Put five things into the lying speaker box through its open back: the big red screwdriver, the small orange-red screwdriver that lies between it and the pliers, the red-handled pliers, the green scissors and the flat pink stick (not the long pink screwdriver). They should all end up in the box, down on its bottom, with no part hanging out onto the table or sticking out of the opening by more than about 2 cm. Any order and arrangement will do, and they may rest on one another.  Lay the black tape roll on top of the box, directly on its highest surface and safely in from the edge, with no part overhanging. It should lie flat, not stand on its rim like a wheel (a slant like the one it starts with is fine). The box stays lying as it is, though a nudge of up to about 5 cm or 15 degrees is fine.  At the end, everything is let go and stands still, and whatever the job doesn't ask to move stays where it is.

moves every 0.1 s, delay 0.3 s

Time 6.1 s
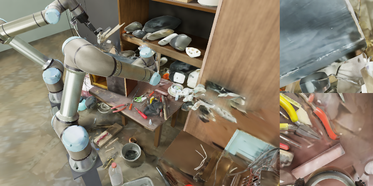C541 R530698521527591531452485587054 L420630572542587526446501584088

R453456516501478500490
R453455515500478500490
R453456515500478500490
R460461513500481500490
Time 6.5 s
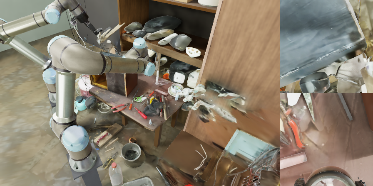C541 R513683526517592537431485570054 L420630572542587526446501584088

R466467511501484500490
R481481506501491500490
R491490503500496500490
hold
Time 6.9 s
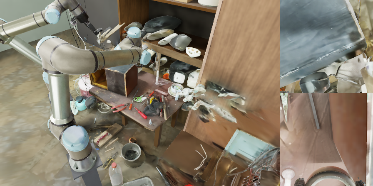C541 R499669531507592540416484552054 L420630572542587526446501584088

hold
hold
hold
R482505507500493500490
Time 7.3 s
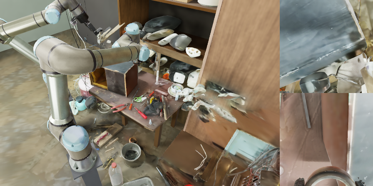C541 R496667532506592540414484549054 L420630572542587526446501584088

R443515521500479500490
R406524530500465500490
R410523526500467500490
R451513512500482500490
R486505503500495500490
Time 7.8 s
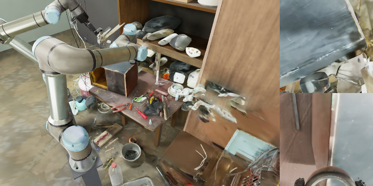C541 R480671538497592540406484529054 L420630572542587526446501584088

hold
hold
hold
hold
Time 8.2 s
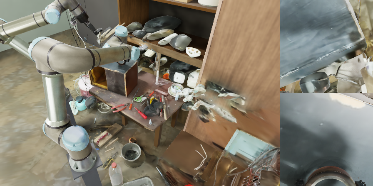C541 R468674541491592539402485514054 L420630572542587526446501584088

R500501499
R500502500
R500503500
R500502500
R500503500
R500503500
R500500500
hold
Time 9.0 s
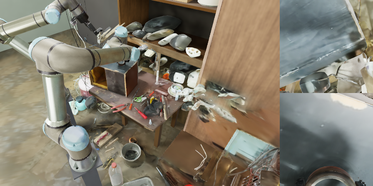C541 R468675541491591540402485514054 L420630572542587526446501584088

R500499500
R500498501
hold
hold
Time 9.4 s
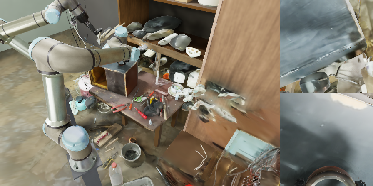C541 R468675541491591539402485514054 L420630572542587526446501584088

hold
hold
R500501500
hold
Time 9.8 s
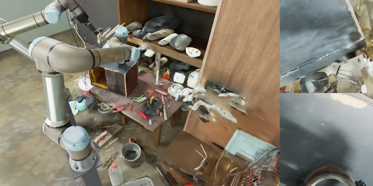C541 R468675542491591539402485514054 L420630572542587526446501584088

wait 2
R500502500500500500514
R500502500500500500513
R500502500500500500513
R500501500500500500508
R500487499
R500474499
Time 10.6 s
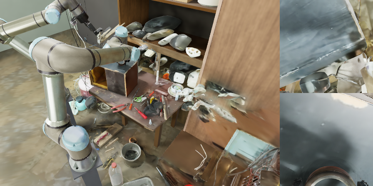C541 R468675542491591539402485514067 L420630572542587526446501584088

R509459497500496499486
R519454496501492498486
R528461495501489498472
R528470495500489498486
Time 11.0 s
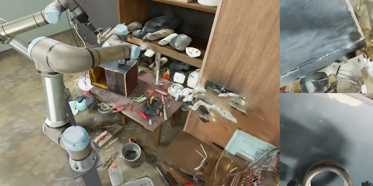C541 R468668541491592539402485513066 L420630572542587526446501584088

R518486497500493499487
R508494498500497499500
hold
hold
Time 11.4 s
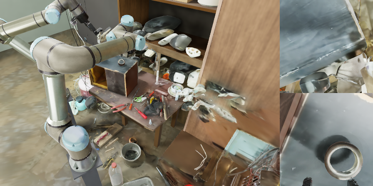C541 R477657539488592538401487500039 L420630572542587526446501584088

hold
hold
hold
hold
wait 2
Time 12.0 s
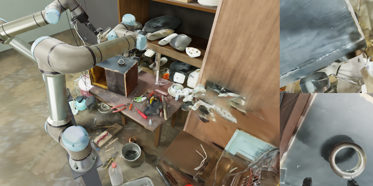C541 R477657539488592538401487500039 L420630572542587526446501584088

R503501501500499500500
R508505501499497499500
R516510502499494498500
R525517503498491497500
R534522503498488496500
R541528503497485496500
R546533501498483495500
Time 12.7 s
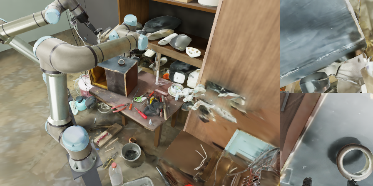C541 R482660540488592536401490494039 L420630572542587526446501584088

R551537500497481495500
R554540497498480495500
R556542495497479496500
R556545492498478497500
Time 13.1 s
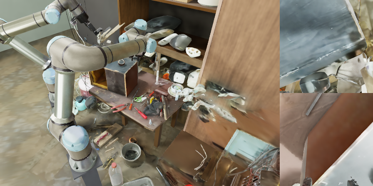C541 R498670540487594531403495475039 L420630572542587526446501584088

R556547490498478497500
R555548487499478498500
R552547485499479498500
R548545484499479499500
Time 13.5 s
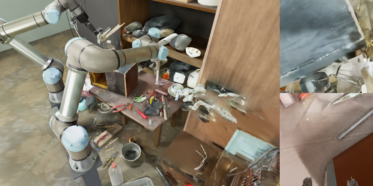C541 R518686537484596524414498450039 L420630572542587526446501584088

R544543484499481499500
R539540484500482500500
R533536485500485500500
R526530487500487500500
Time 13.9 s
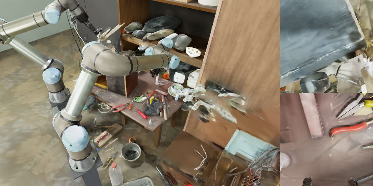C541 R535702531480596519430499429039 L420630572542587526446501584088

R519522490500491500500
R512514493500494500500
R505507497
R501503499
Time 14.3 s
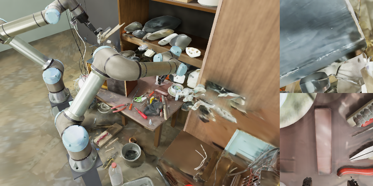C541 R546712526478596516442500418039 L420630572542587526446501584088

hold
hold
hold
hold
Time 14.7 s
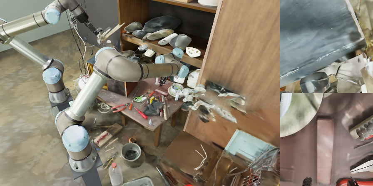C541 R547714525477596515444500417039 L420630572542587526446501584088

R501522502
R502561503
R501577503
R498552501
R498516501
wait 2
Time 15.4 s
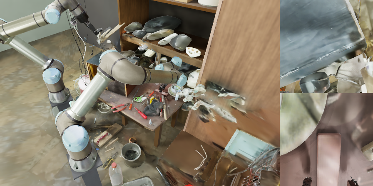C541 R548734526477596515444500417039 L420630572542587526446501584088

hold
R499501501
R500502501
R500503500
R500504500
R500503500
R500504500
R500504500
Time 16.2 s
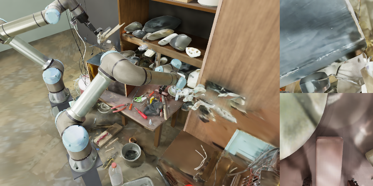C541 R547735526477596515444500417039 L420630572542587526446501584088

R500504500
R500504500
R500503500
R500503499
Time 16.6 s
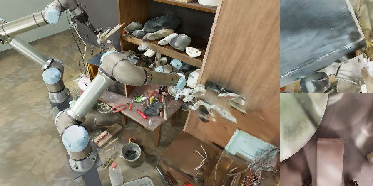C541 R547736526477596515444500417039 L420630572542587526446501584088

R500500500
hold
R500499500
hold
hold
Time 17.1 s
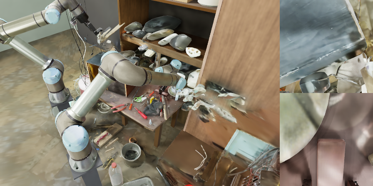C541 R547736526477596515444500417039 L420630572542587526446501584088

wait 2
R500499500500500500461
R499498499500501500461
R499499499500501500463
R499499499500501500475
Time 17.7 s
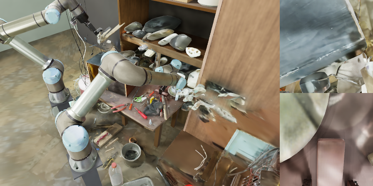C541 R547736526477596515444500417038 L420630572542587526446501584088

R500499500501500500475
R500499500501500500475
R499485500
R499471499
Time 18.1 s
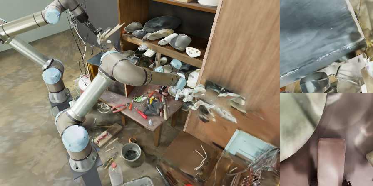C541 R547736526477596515443500418025 L420630572542587526446501584088

R487457492502506501490
R476453486504512501490
R462456479506518502490
R459460477506519502490
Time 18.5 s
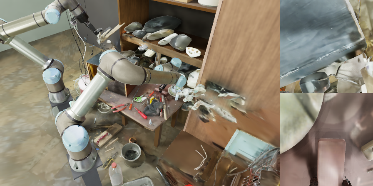C541 R546728526477596516443500418025 L420630572542587526446501584088

R456464475507520502490
R457463475507520502490
R457463476507520502490
R457463476506520502490
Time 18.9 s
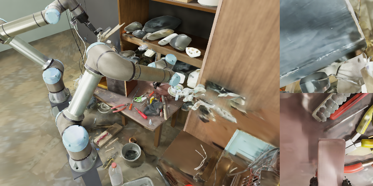C541 R531714518480594528425504433025 L420630572542587526446501584088

R457464476506520502490
R457464475507520502490
R457464475507520503490
R456464475507520503490
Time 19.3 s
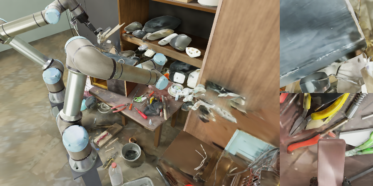C541 R515701509486591540411506455025 L420630572542587526446501584088

R456464476507520502490
R457464476507520502490
R457464475507520502490
R456464475507520503490
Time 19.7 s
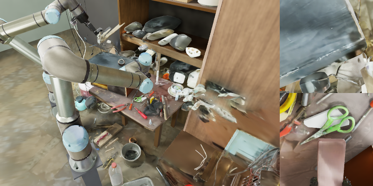C541 R499688501494587550403506479025 L420630572542587526446501584088

R455464475507520502490
R456464476506520502490
R462470479505517502490
R468475482505515502490
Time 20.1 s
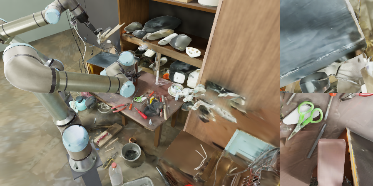C541 R483675492506582557400504504025 L420630572542587526446501584088

R482487489503508501490
R492494495501504500490
hold
hold
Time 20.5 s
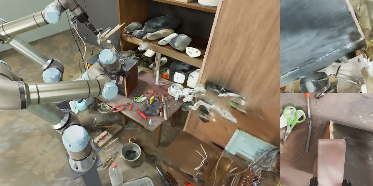C541 R471666485515578560403501523025 L420630572542587526446501584088

hold
hold
R497502503
R488511510500498500490
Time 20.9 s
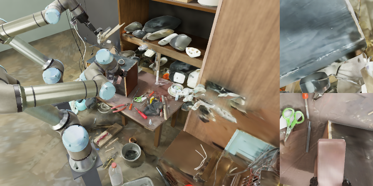C541 R471666485516579560403501524025 L420630572542587526446501584088

R474523518500496500490
R459536525499494501490
R446543528499493501490
R434547527500492501490
R426549521501492500490
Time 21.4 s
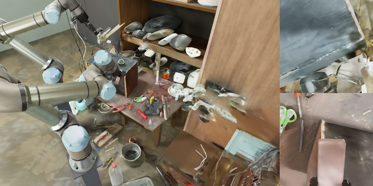C541 R464672491513579560402501520025 L420630572542587526446501584088

R422547514501492500490
R425543506500493501490
R433535500501494501490
R447527495501496501490
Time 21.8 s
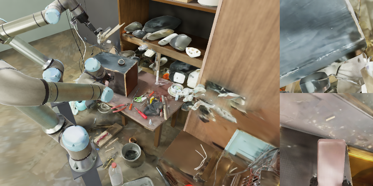C541 R439689500507578562400501510025 L420630572542587526446501584088

R466517495501497500490
R485508497
R496503499
hold
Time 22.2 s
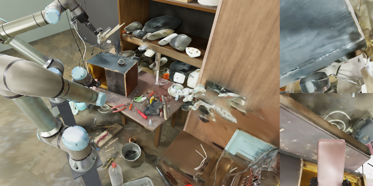C541 R418699500502578563400500504025 L420630572542587526446501584088

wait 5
R502500505499501500490
R507502521499505501490
R512506543498511501490
R513514563498516501490
R510522576498519500490
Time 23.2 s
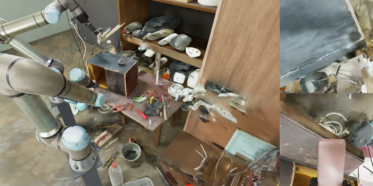C541 R418700501503578562400500505025 L420630572542587526446501584088

R505532581499520499490
R498539579500520499490
R492541569502518499490
R490537554503514499490
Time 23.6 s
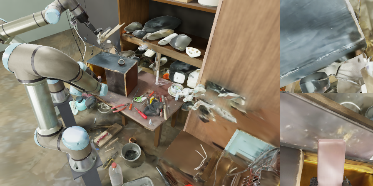C541 R423707526516580558404500527025 L420630572542587526446501584088

R492526534502509499490
R496512515501504500490
R499503504
hold
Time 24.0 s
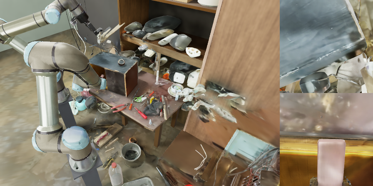C541 R420721547528578556410500544025 L420630572542587526446501584088

hold
hold
R503502505
R504504509
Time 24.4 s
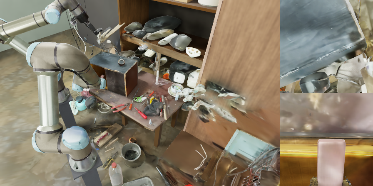C541 R420722548528578556411500545025 L420630572542587526446501584088

R506506513
R506506513
R507506513
R506505513
R506506512
R506507512
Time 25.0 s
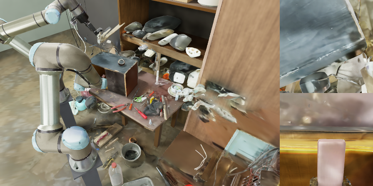C541 R422724553528578556411500545025 L420630572542587526446501584088

R506509511
R505509511
R503506507500500500514
R501503503500500500511
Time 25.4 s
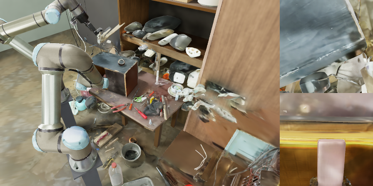C541 R424726557528578556411500545025 L420630572542587526446501584088

R500500501500500500511
R500500501
R496491492
R492483483
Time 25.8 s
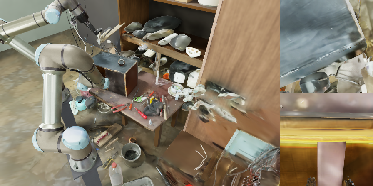C541 R425728558528578556411500545037 L420630572542587526446501584088

R485472469
R481467462
R482464456500500500511
R486464455500500500511
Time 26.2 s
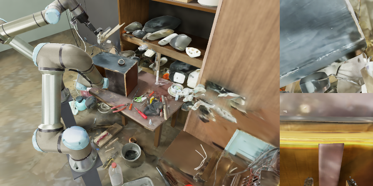C541 R423723553528578556411500545036 L420630572542587526446501584088

R496470461500500500534
R502474467500500500524
R505486482500500500523
R503493492500500500510
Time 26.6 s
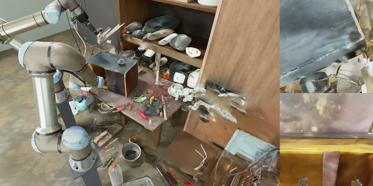C541 R417711538528578556411500545048 L420630572542587526446501584088

hold
hold
hold
R515504492500503500500
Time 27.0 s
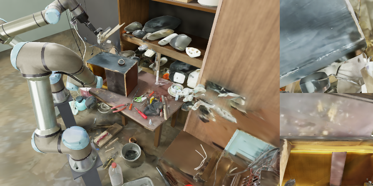C541 R418708533528578556411500545071 L420630572542587526446501584088

R552512467500513500500
R595522432500526500500
R618527399500535500500
R578518427500524500500
R565516421500524501500
R552513423500523500500
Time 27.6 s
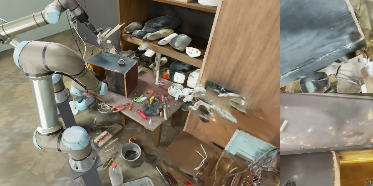C541 R445715513541578546425500566071 L420630572542587526446501584088

R552514417499524500500
R521504462500511500500
R505500490
hold
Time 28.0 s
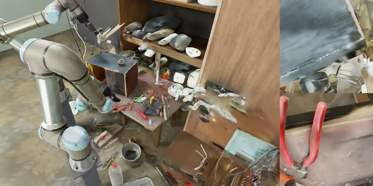C541 R466721483553579532448500586071 L420630572542587526446501584088

hold
hold
hold
R500504501
